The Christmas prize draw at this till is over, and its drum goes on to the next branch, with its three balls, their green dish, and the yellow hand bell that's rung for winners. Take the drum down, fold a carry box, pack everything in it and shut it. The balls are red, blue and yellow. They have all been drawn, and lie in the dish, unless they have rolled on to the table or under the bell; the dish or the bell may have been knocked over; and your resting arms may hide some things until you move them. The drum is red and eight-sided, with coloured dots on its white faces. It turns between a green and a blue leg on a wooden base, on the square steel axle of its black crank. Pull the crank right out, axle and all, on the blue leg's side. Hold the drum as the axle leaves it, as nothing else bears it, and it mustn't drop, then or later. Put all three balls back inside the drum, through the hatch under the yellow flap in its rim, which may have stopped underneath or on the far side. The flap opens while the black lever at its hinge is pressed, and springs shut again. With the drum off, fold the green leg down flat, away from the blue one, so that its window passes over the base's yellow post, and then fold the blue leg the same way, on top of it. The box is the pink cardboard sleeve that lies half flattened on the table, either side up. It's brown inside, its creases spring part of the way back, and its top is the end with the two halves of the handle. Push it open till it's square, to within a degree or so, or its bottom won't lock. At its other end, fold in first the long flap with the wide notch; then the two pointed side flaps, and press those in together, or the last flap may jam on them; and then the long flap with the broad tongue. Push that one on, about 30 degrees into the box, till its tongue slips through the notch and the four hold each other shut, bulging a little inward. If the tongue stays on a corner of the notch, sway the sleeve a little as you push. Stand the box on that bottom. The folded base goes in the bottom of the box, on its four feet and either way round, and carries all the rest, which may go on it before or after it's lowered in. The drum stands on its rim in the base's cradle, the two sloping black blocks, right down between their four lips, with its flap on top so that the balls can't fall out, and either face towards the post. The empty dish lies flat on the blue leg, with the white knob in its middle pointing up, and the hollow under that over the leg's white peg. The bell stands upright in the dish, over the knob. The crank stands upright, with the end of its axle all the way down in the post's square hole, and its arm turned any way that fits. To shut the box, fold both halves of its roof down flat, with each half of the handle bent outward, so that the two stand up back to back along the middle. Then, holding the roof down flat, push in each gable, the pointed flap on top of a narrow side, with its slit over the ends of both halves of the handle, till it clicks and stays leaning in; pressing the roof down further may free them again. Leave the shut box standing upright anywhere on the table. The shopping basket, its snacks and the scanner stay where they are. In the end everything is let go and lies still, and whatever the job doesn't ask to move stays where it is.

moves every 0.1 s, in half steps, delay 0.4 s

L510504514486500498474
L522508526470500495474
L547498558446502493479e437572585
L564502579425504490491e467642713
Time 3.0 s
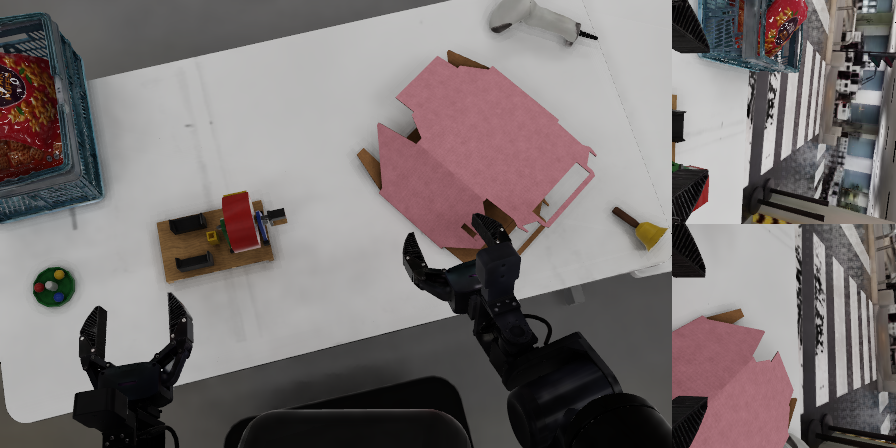C576 R542754315472547584596507528096e592698186 L432736284488525596598490515096e451691144

L580502594414504490500e565662835
L570492570434506495500e576624790
L562474553456512499500e560580727
L546460538475514502500e537542656
L520466526493508503500e516514576
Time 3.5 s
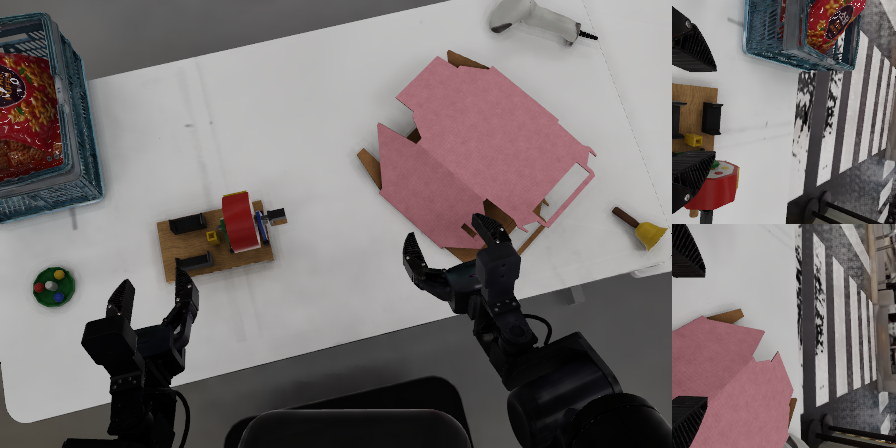C576 R542754315472547584596507528096e592698186 L436744291488556582597488523071e447701157

L499488508
hold
hold
L519510521482492497500
L515506521472502497500
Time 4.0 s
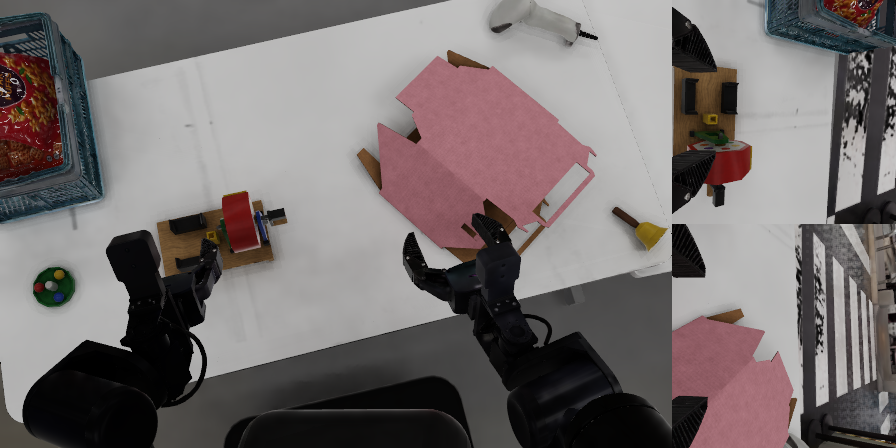C576 R542754315472547584596507528096e592698186 L445741299492574566597491521070e455715190

L522510540450506494500e257450645
L530514554431510491500e148358704
L523536544402506492500e165286761
L496574526368496499500e272242803
L449596524348484514500e408232815
L400580530368472525500e486264759
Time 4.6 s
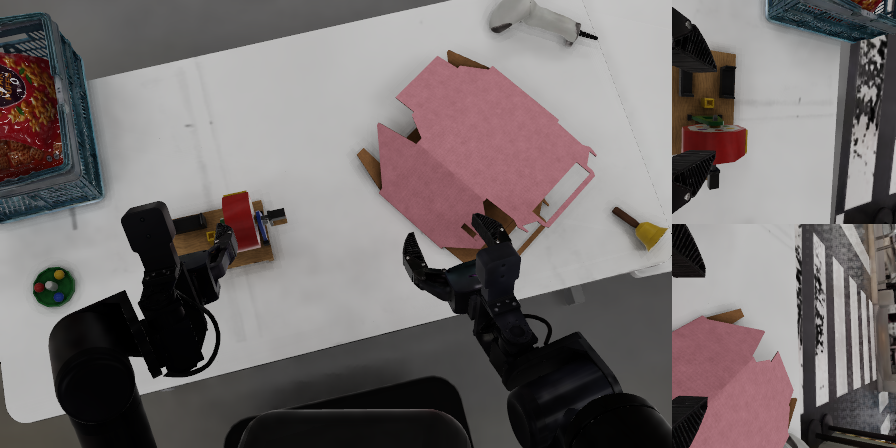C576 R542754315472547584596507528096e592698186 L454738307497578563598488519070e445713203

L379544545398468530500e540302701
L389508549439470526500e540362628
L417492539472478520500e527418567
L454494523496490512500
L494506499
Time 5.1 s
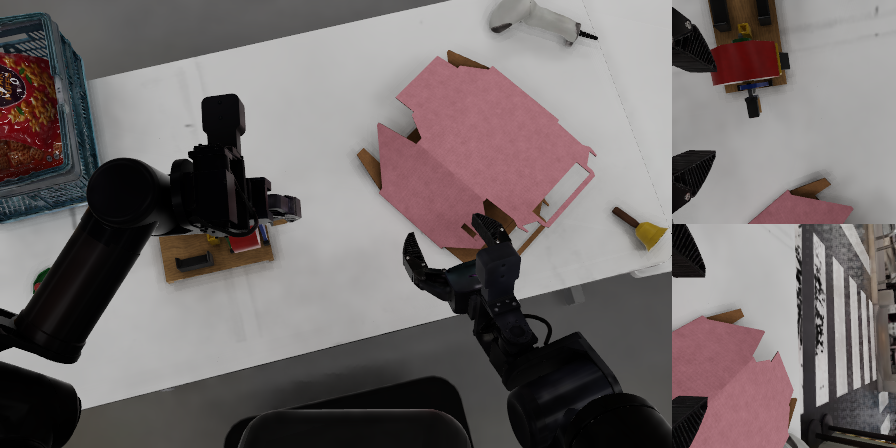C576 R542754315472547584596507528096e592698186 L474746313513599506599486509070e418687246

hold
hold
hold
hold
L500522498
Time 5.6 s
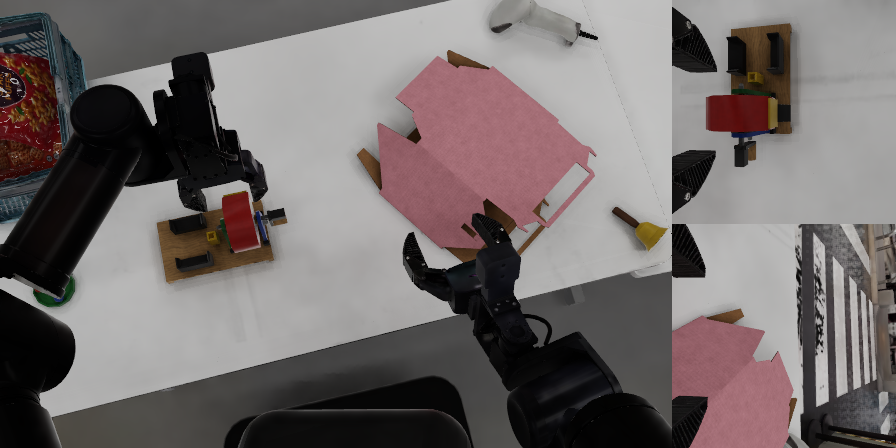C576 R542754315472547584596507528096e592698186 L462746318504599488598499522070e422671260

L501546496498498500500
Re534494518 L501566492
Re541492521 L501574492494500499500e530500515
L501564492e530494515
L488552496
L492528497500498502460
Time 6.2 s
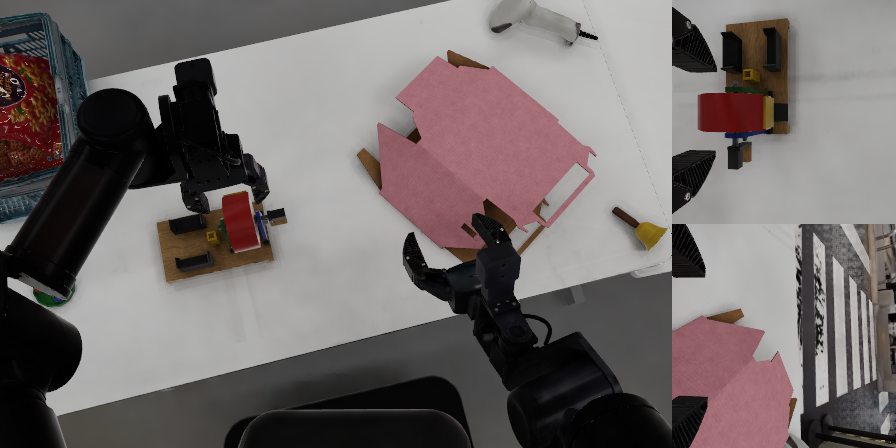C576 R542754315472547584596507528096e592698186 L462752319504599488597499522070e424672261

Re524496514 L499510496498498502460
Re522496512 L500502498498500500469
L500500498500500500487
L500500500500500500487
L500500498500500500487
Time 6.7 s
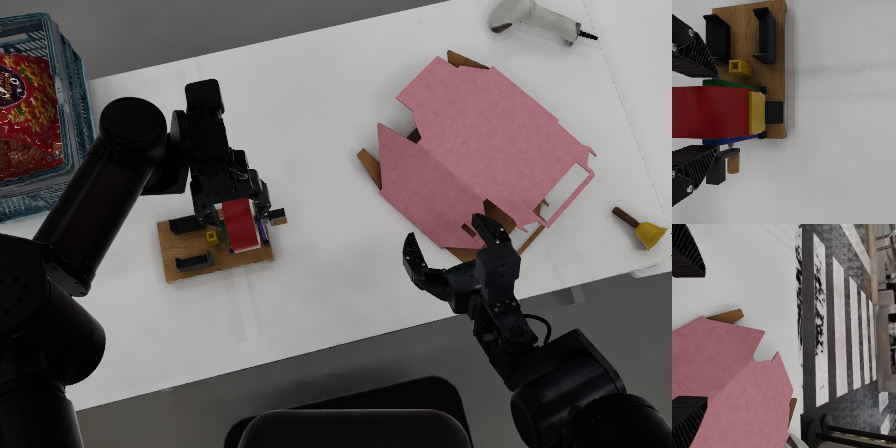C576 R542754315472547584596507528096e596697188 L462764317504599486597499522053e430673263

hold
hold
R483506493510494489479 L504496490500518500490
R466512484518490479479 L505494481500536500490
R425528463533480459482 L504494478500550500490
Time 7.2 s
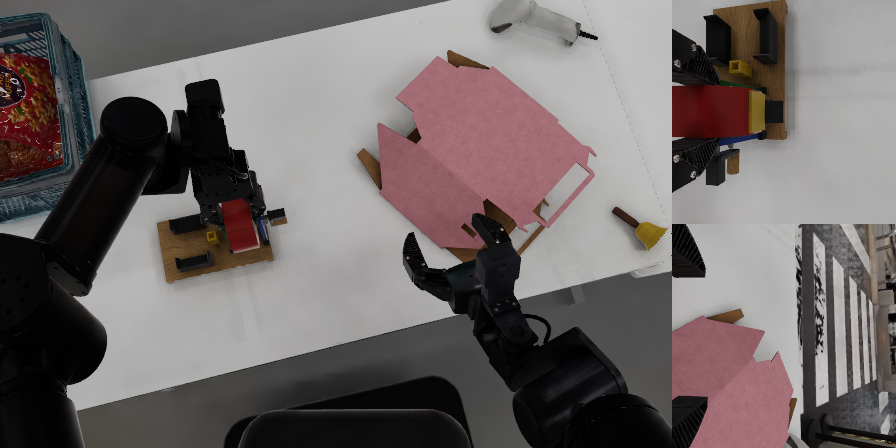C576 R542754315472547584596507528096e598697190 L462764317504599486597499522044e430672263

R397536451548472441491 L502496476500554500490
R380546440546468441500e486532546 L498496475500556502490
R387544445544468442500e479536551 L496496475500556502490
R389540449548468441500 L498498477500550500490
R389544447549470439500 L497500481502542500490e487472506
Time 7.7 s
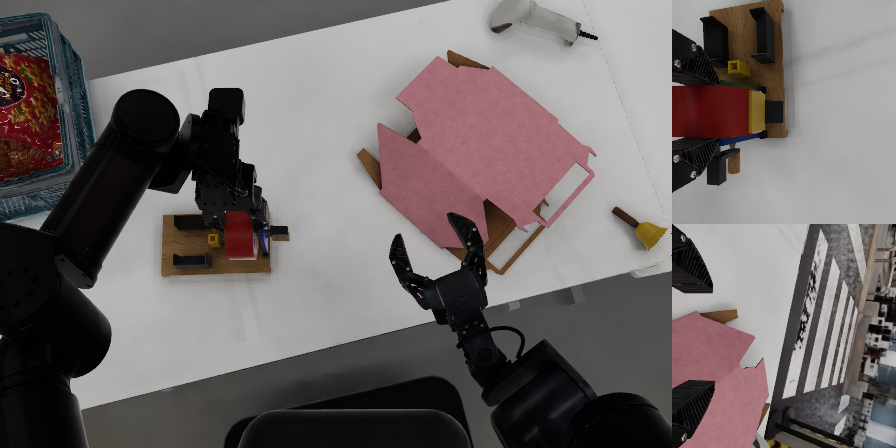C576 R533756312474535590591476535075e597698192 L463764313501599485600498495044e432670265

R389544447547470439500 L498500489502524500490e487470508
R391540450548470441500 L494500497502510502490
R396538453548472443500 L494500501
R402538454544472444500e433526550 L496500501
R431528466531480460500e455518541 L496500501e503480507
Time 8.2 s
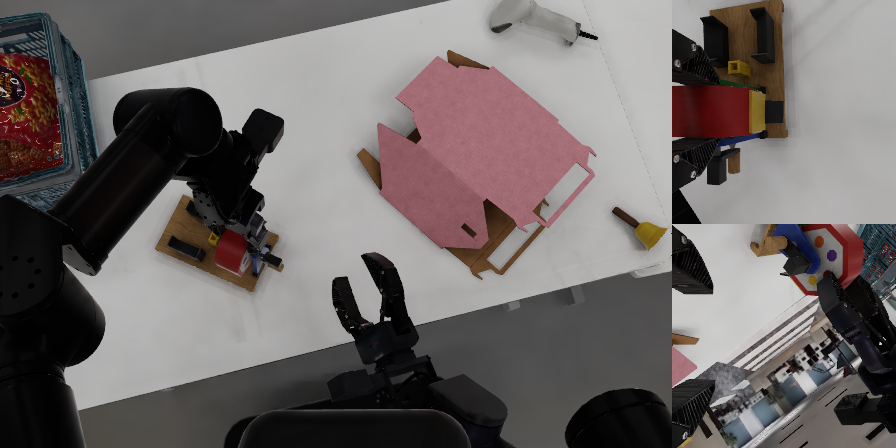C576 R505765299462510592550419530075e589707203 L463764308495599486589498455044e433665267

R455516478520486477500 L496500501e503476509
R479508491510494489500 L494500501
R494502497
hold
hold
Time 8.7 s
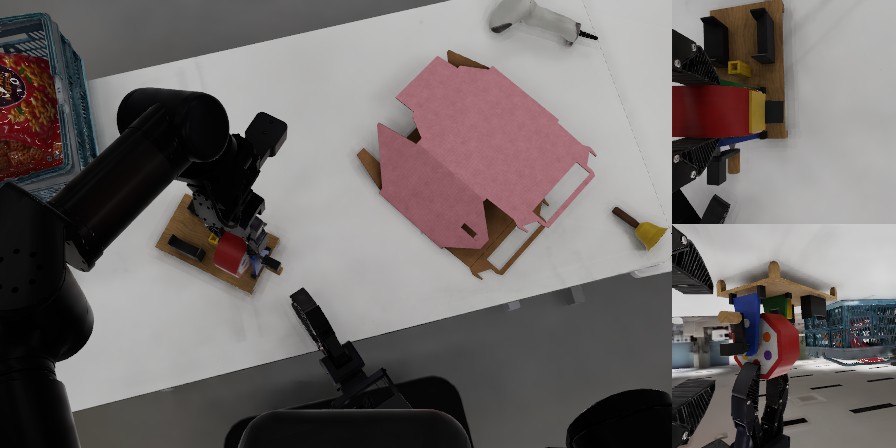C576 R483773288444499583505400502075e575713212 L462764307494599486588499453044e432662268

hold
hold
hold
hold
hold
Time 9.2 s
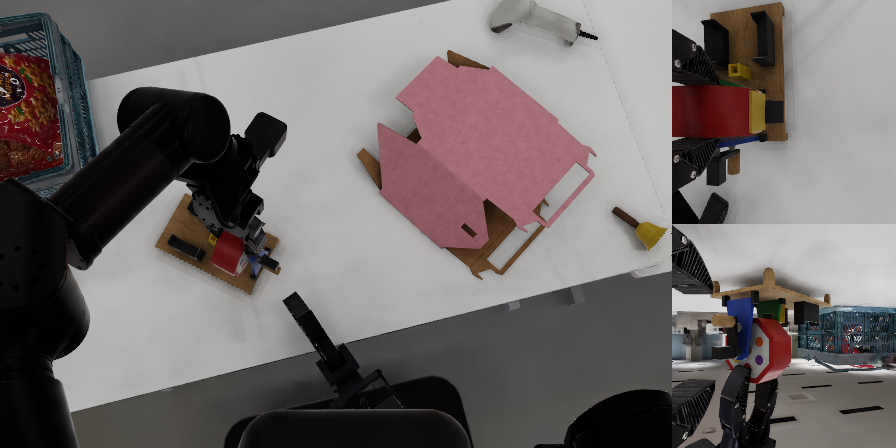C576 R481774287443498582502400499075e573714213 L462764307494599487588499453044e432661268

R488500514
R475500530
R467500543498498500500
R466502547
R471502544498498502500
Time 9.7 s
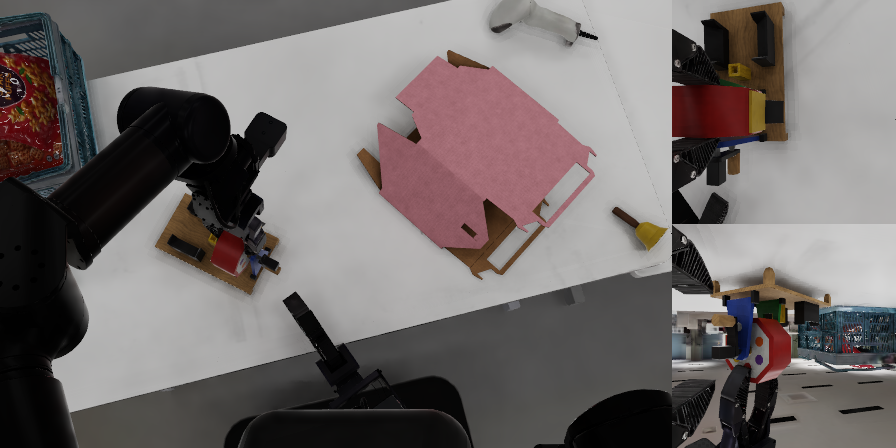C576 R481774288443498582501400499075e572714214 L462764307494599487588499453044e432661268

R474502536e483504544
R490504523500500500465e494502534
R493498505502496498465
R502506498500498498472
R502502500500500500489
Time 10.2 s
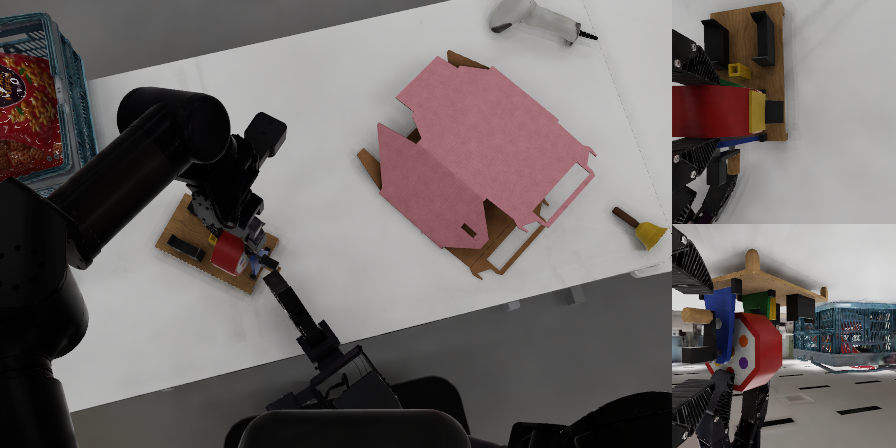C576 R473774297442499582503400501075e567715220 L462764307494599487588499453044e432661268

R502502500500500500489
R502502502500500500489
hold
hold
hold
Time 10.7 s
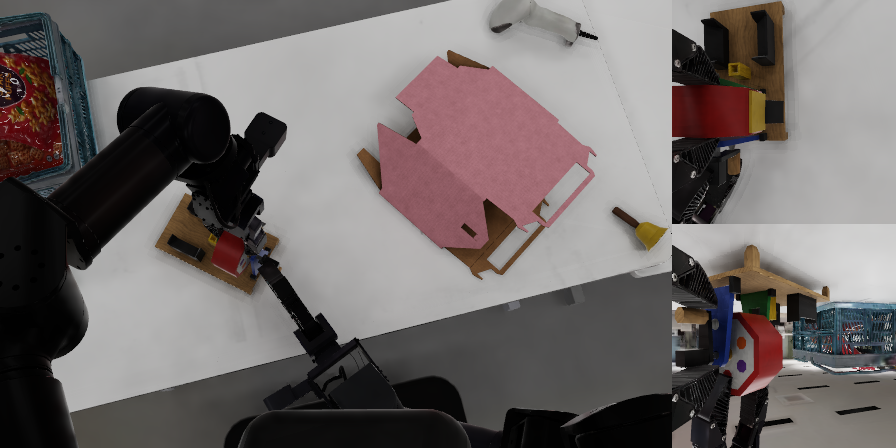C576 R472774299441499581502400500052e567715223 L462764307494599487588499453044e432661268

hold
R511502496
R522502489
R535502483
R542502480 L495500503
R555502475 L489500506
R566504468 L480500511
R568504469e560490492 L485500508
R564502470e556488493 L493498505
R547500471 L495498503
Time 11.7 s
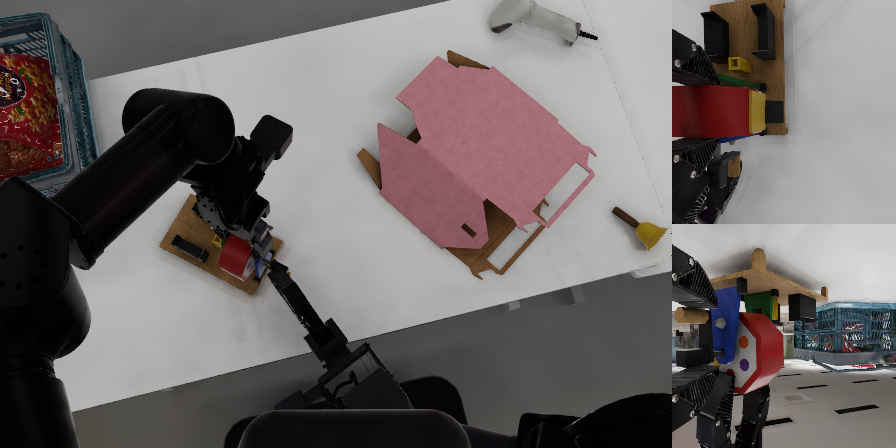C576 R477773296441498580503400500052e572715222 L464764306496599486588497452044e432661268

R532500475
R516500486
R505496495
R500496498
R500496498
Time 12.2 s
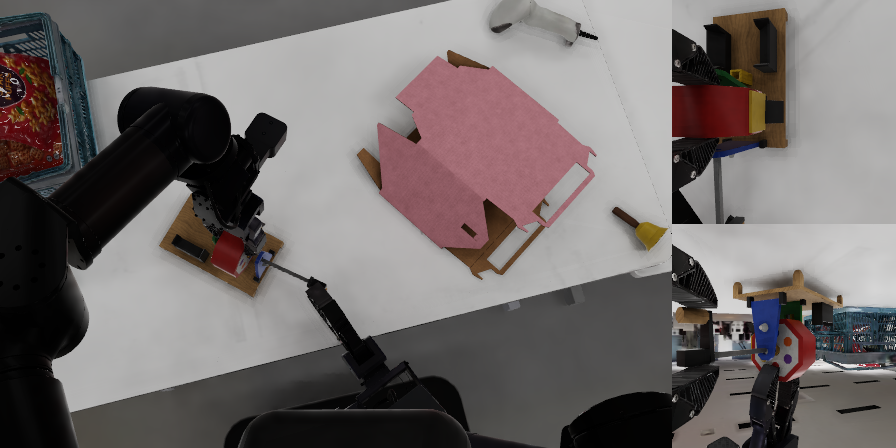C576 R492774289441499581502400500052e584713219 L462764307494599487588499453044e432661268

hold
hold
hold
hold
hold
R497480495486496500490 L502476500
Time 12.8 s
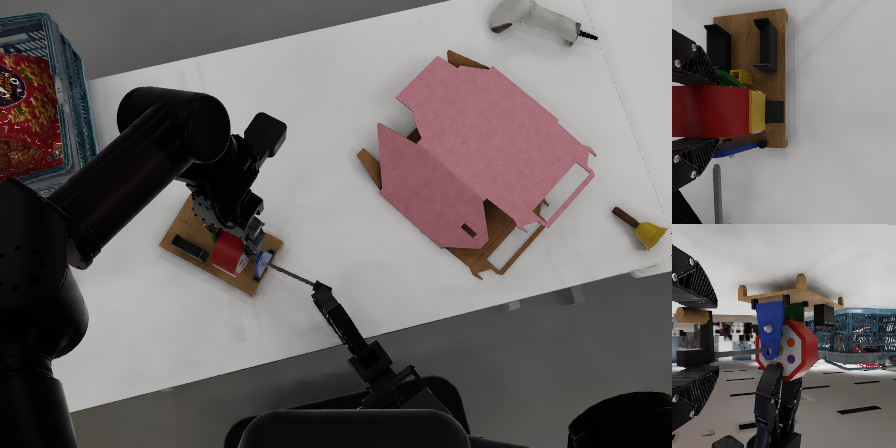C576 R494774288441499581502400500052e587712218 L461764307494599487588499453044e431660268

R493460493471492501490 L502452500
R486444484450482508490 L495432505507500497490
R478446476429476511490 L489424504513502494490
R477456478421472511490 L474436508531502485490e378460443
R473468479417472513490 L470450511545502475490e351480407
R478478486419472509490 L457468505553504472490
R479480491421472509490 L467480503558504467490
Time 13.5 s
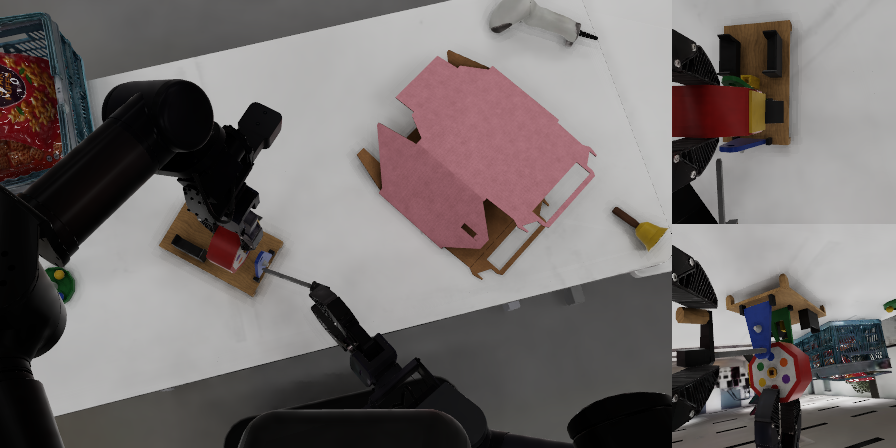C576 R493770285434522572501405531052e600706221 L460754308495599489589499454044e424657265

R483502493426474508490 L468490497558504467490
R486526498432476507490 L468494497558504467490
R490568500444482505490 L466498496556504467490
R493596505457488503490 L463504494554502468490
R500598498470492499490 L458516495554500468490
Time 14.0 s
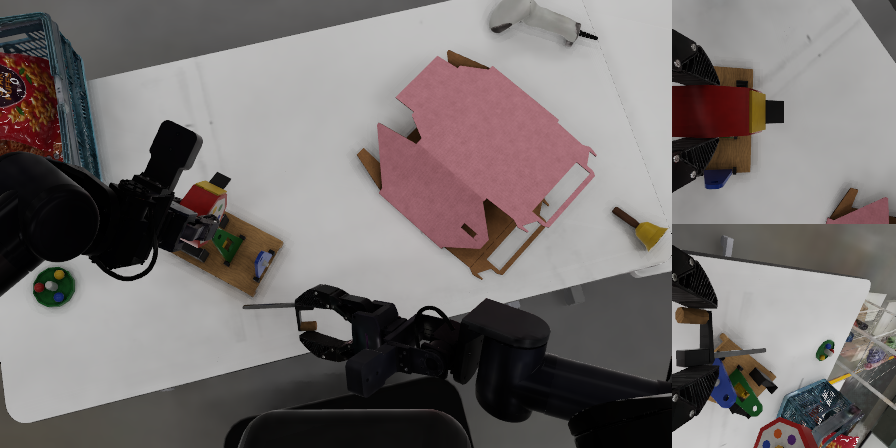C576 R487766277419553525493449586052e613697234 L449745313514595529589501455044e393654241

R502582500480494499490 L454526498549498472490
R500544500490498498490 L461528494533498481490
R500530502 L461548494531500483490
R500528500 L463556506544502477490
R500522498498498500517 L456570497535498481490
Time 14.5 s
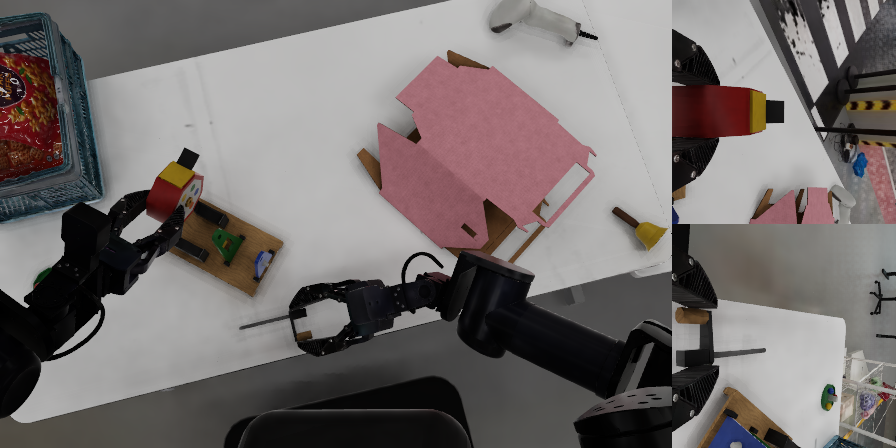C576 R484783275416551485478493597052e599705244 L437742317539553575588500453044e382661207

R500508500500500500517 L457566493524496490490e569608513
R498500502500500500514 L476530498513498496490e540560501
R498500498500500500506 L488512500
L496498501
hold
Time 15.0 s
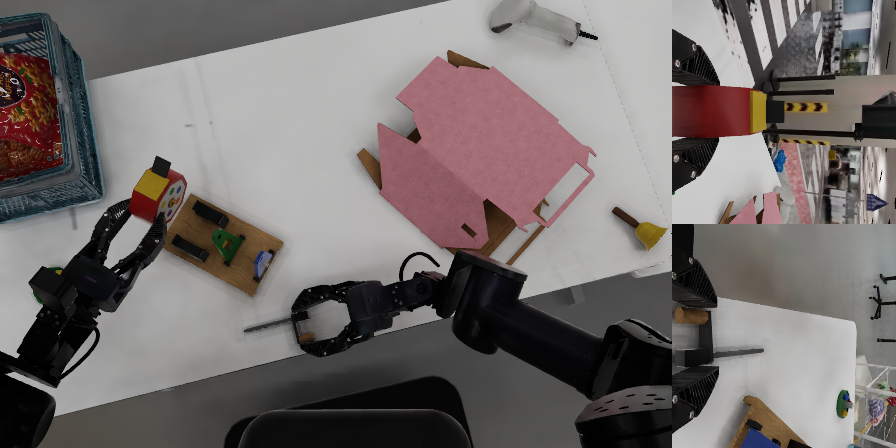C576 R485790275416552482478497597053e593707246 L429752318546521586588499453044e390679210

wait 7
R512478502
R523458506
R519426517500506498460
R508404524503512496460
R478370535505524495460
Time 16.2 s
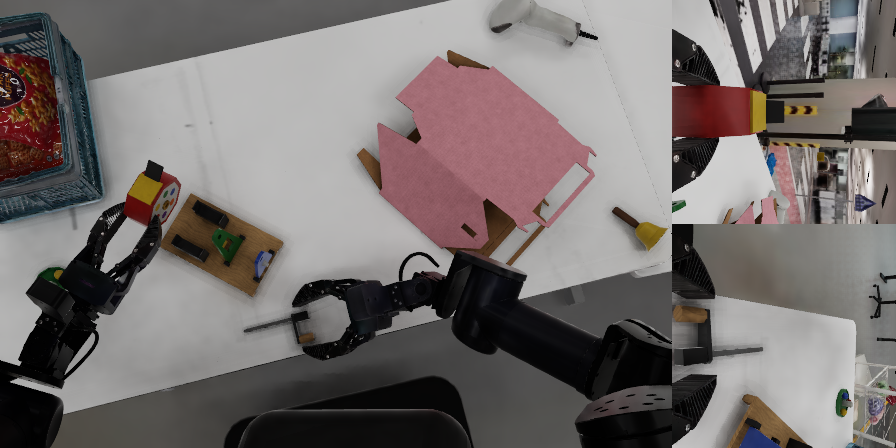C576 R485790276416551483478496597067e593707246 L426756318546515588589500454044e395687210

R458356544506536489460
R434386556508548487470
R426432567511556484483
R419474574509566479500
R411486583510572477500
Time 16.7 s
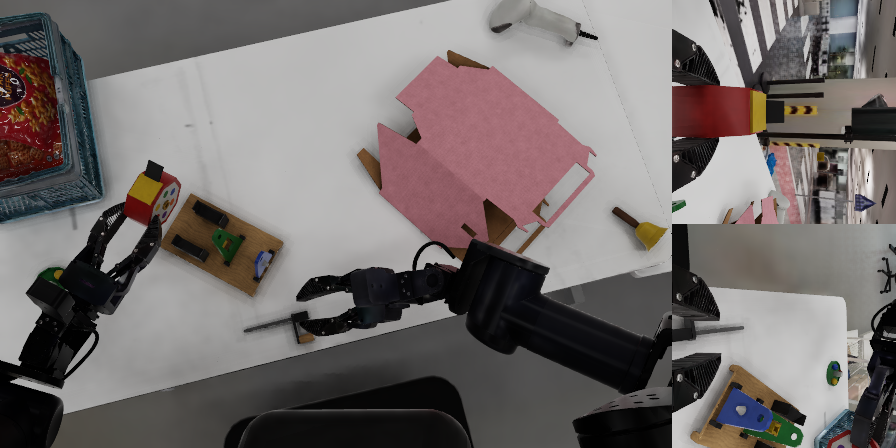C576 R488773281418556492489497599029e606700244 L426756318546515588589500454044e395687210

R430496555505552485500
R454502533502530490500
R489510518501514492500
R493502505
R504504503
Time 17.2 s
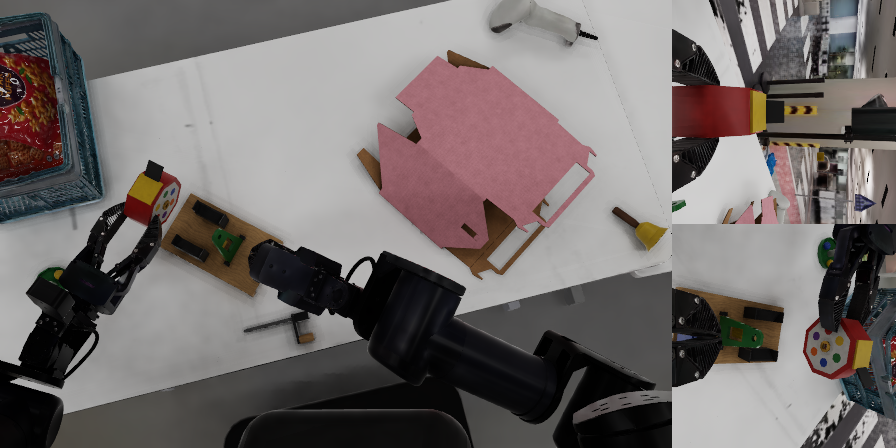C576 R469758301442569543545484588000e579713239 L426756318546515588589500454044e395687210

hold
hold
hold
R495522505
R488542510
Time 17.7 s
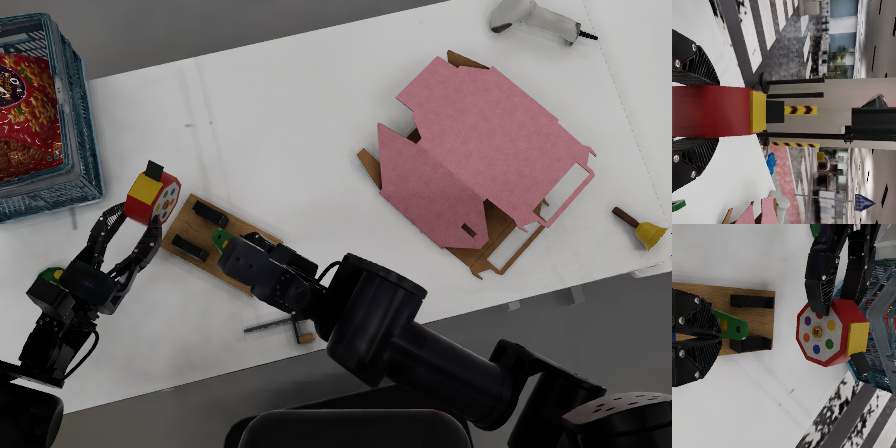C576 R465759304449571549553481583000e567715237 L426756318546515588589500454044e395687210

R476554512
R467552517
R451532524e465492541
R442516531e455488553
R437512538
R440524533
R451542526
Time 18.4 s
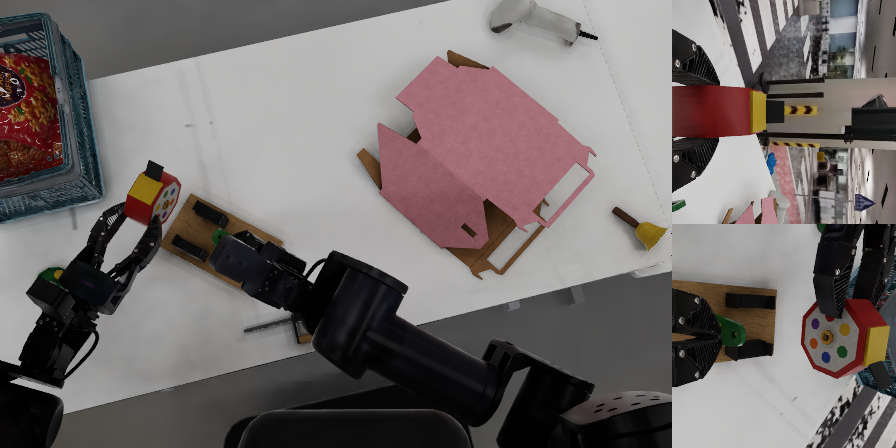C576 R459769307449571548553482583000e562714239 L426756318546515588589500454044e395687210

R455548525
R472548522
R483542517
R490538509
R494532509
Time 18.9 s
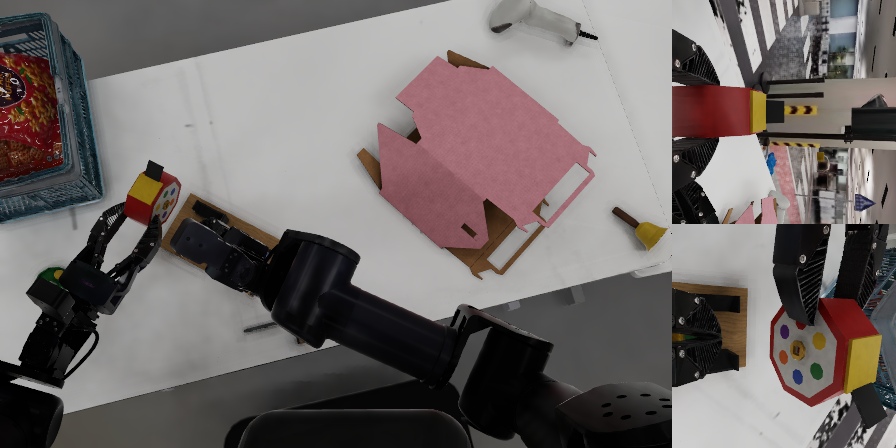C576 R444775315448571548553482583000e551710251 L426756318546515588589500454044e395687210

R497518506
R504510501
R516488490
R529468482
R549428472
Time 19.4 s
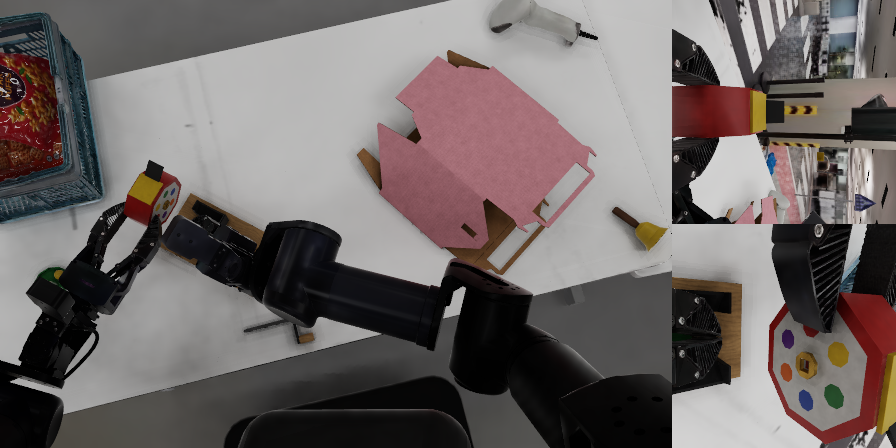C576 R440783318448570549553482583000e548704263 L426756318546515588589500454044e395687210

R563400462
R579402452e609502502
R588418444e611500492
R597450443
R591468442
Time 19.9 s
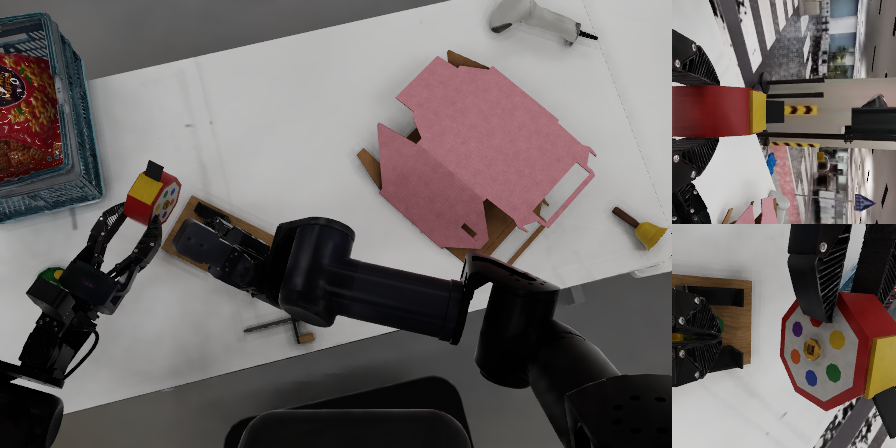C576 R449775314450572549553480583000e558705264 L426756318546515588589500454044e395687210

R575502451
R557524461
R512538486
R477542504
R447528524
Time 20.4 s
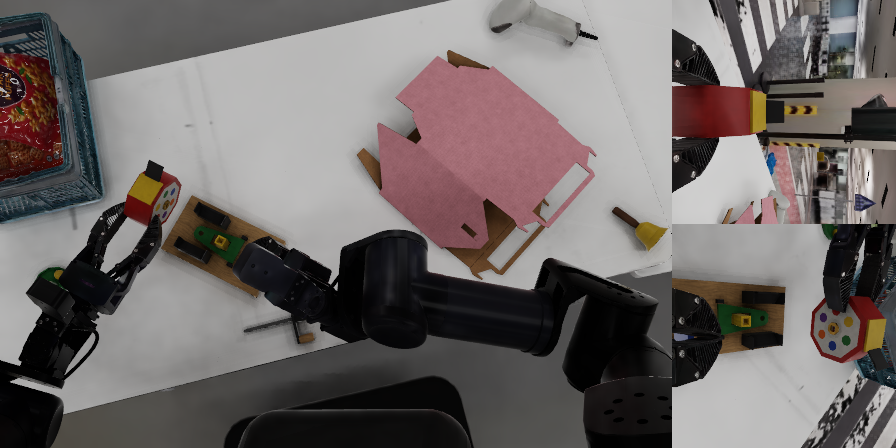C576 R472761302449571549553480583000e582705261 L426756318546515588589500454044e395687210

R440522533
R440528535
R446540534
R462552522
R473554516
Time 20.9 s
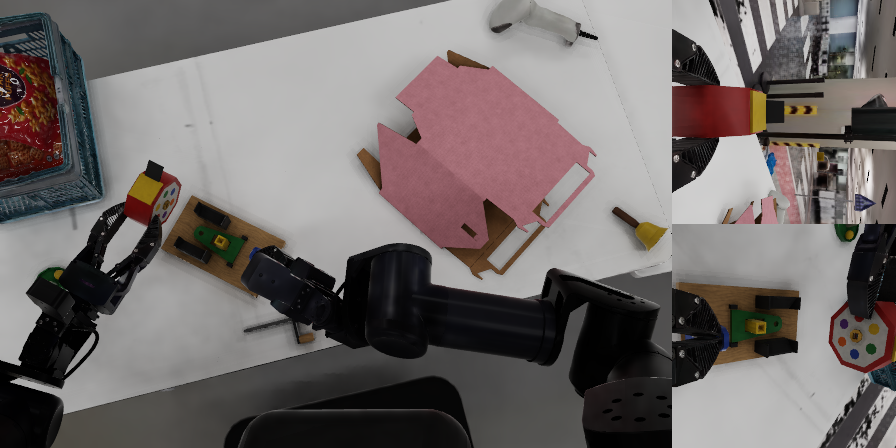C576 R471769301449571548553481583000e584706259 L426756318546515588589500454044e395687210

R487548508
R493538503
R498520502
R500508498
R505508497
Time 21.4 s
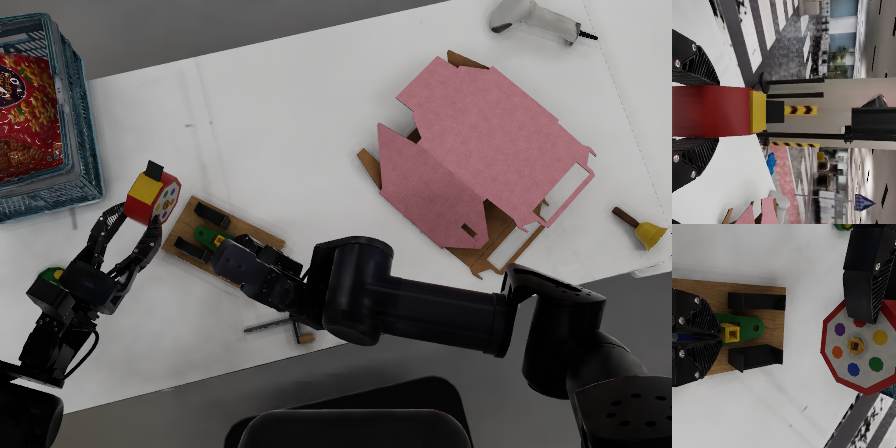C576 R458778308449570549553481583000e570707261 L426756318546515588589500454044e395687210

R505508497
R505508497
R505508497
R505508497
R505508497
R516490490
R529472484
R542440477 L515514492
R550416470 L531526485
R539430474 L551546474
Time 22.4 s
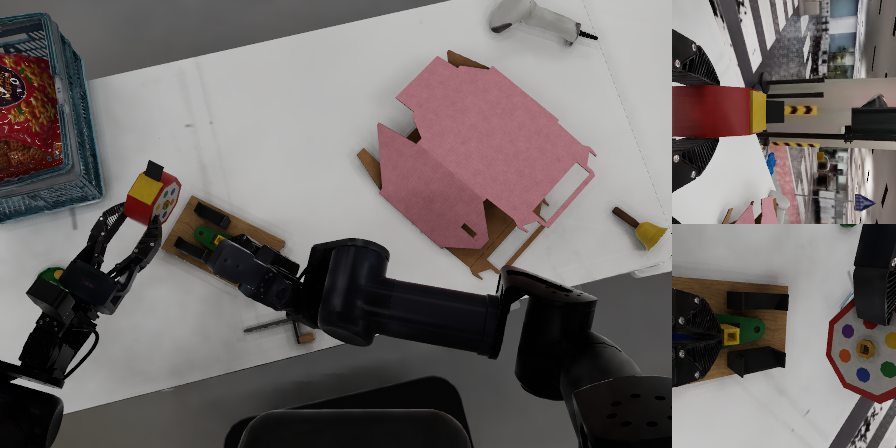C576 R458781309449571549553481583000e569707261 L426756318546515588589500454044e395687210

R521450483 L555556471498502502490
R510478491 L549548474
R502492498 L527534482
L507516493
L501508496
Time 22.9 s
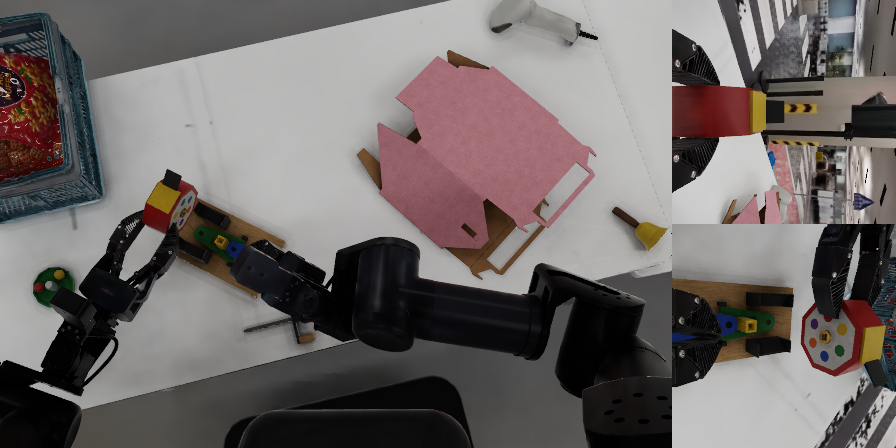C576 R468769304449571549553481583000e580706260 L432760316546514588589500454044e398690210

L496502499
L496502499
L496502499
L496502499
hold
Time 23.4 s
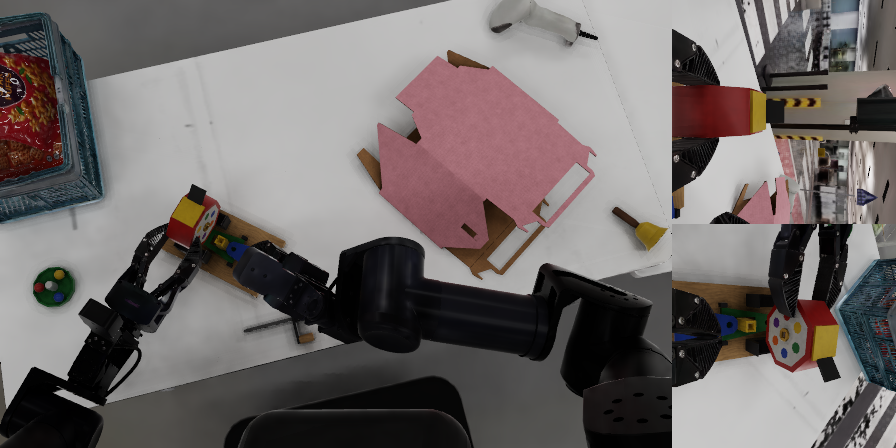C576 R469766303449571549553481583000e581706260 L440767312547515587588500452044e403695210

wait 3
L502506498
L503510496
L507514495500498498490
L504510499
L504510499
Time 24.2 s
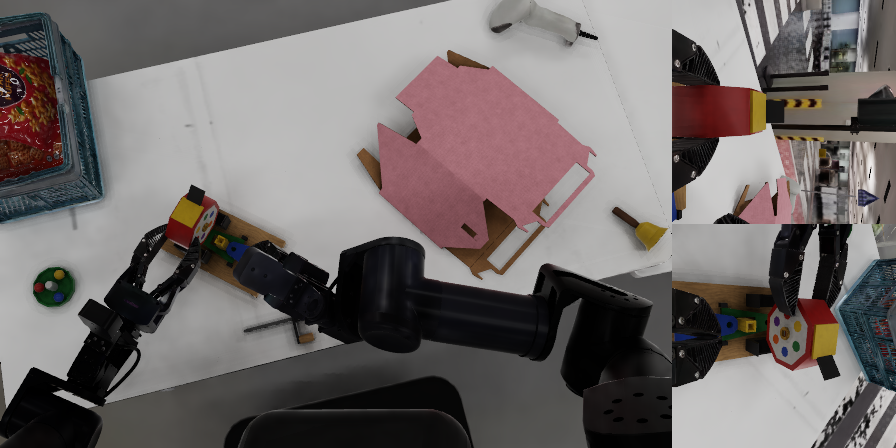C576 R469766303449571549553481583000e581706260 L440767312547515587588500453044e403695210

L500512502
L502514500
L500512500
L498512500
L500514502
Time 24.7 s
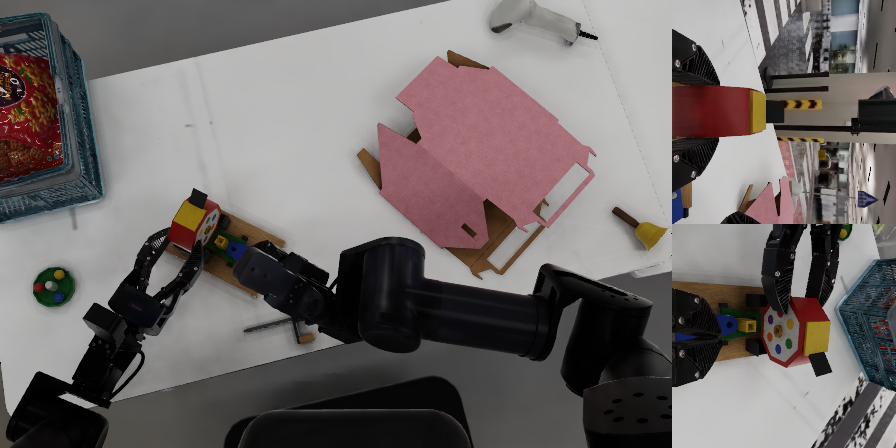C576 R469766303449571549553481583000e581706260 L441770311546515587588500453044e406697211

L500516500
L500514500
L498514500
L500514502
L500518502
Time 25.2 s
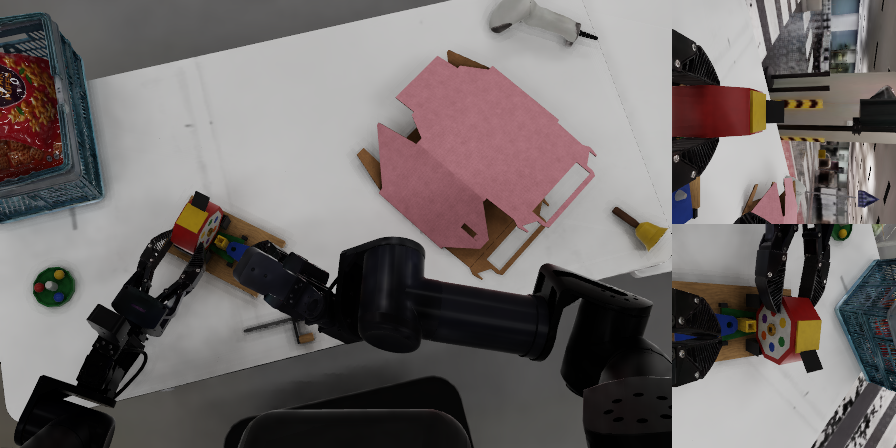C576 R469766303449571549553481583000e581706260 L441773311547515587588500453044e410700211

L500500500500500500490
L500500500
hold
L504502503
hold
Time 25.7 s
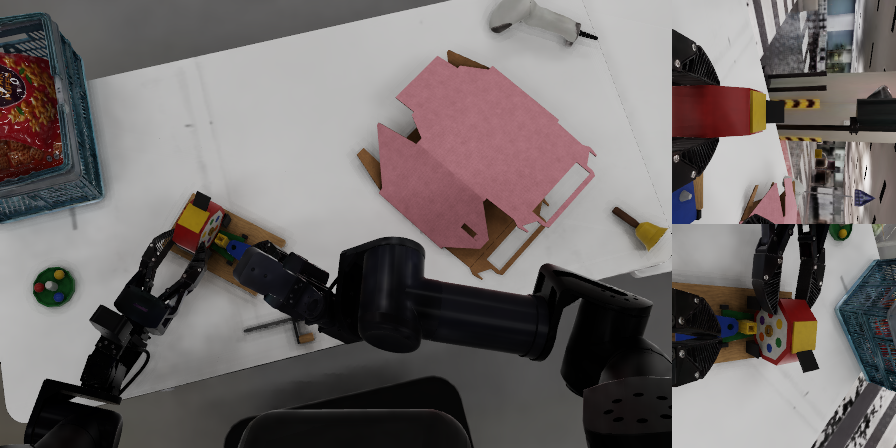C576 R469766303449571549553481583000e581706260 L441775311547513587588500453044e414703212

hold
R488490514499494508500 L502500502500500498521
R473480530499486516500 L502500502500500498521
R453460567499476528500 L502502500500500500517
R435448585498466538500 L498504498500500500507
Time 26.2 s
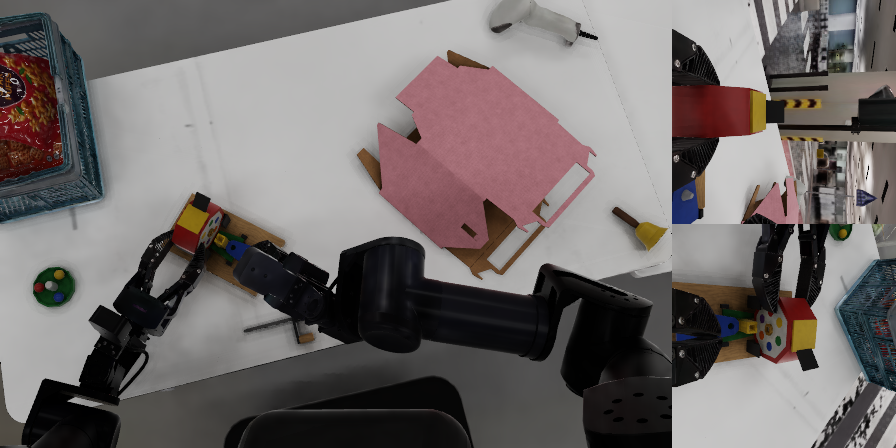C576 R469766303449571549553481583000e582705261 L441775311547514587588500453044e414703212

R439446599500468538500 L491486478
R445456590500470535500 L480468460
R459472564500478524500 L449468451483498507465
R476484547500488514500 L432476454468498511465
R490496523499496506500 L403488474450496518473
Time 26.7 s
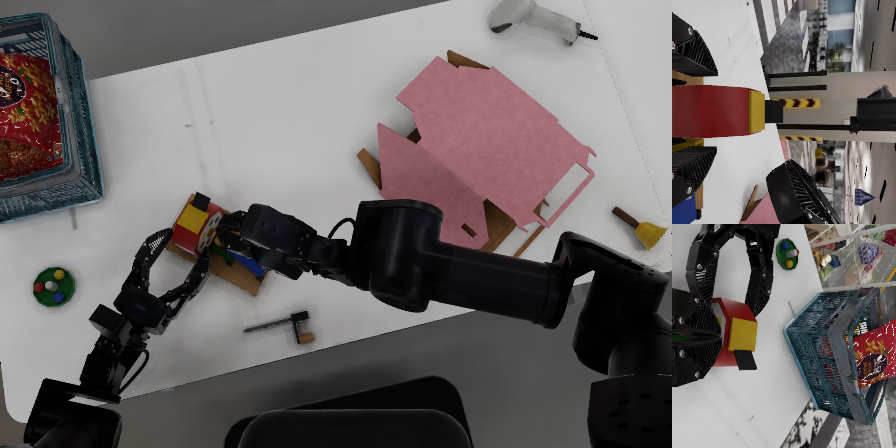C576 R456756314424556532536496593000e583700268 L441774311547513587588500453064e412701212

R498498512 L445500491462498512490
L435496503459496516500
L455512493464498512500
L416498503459494518500
L450510496464498512500
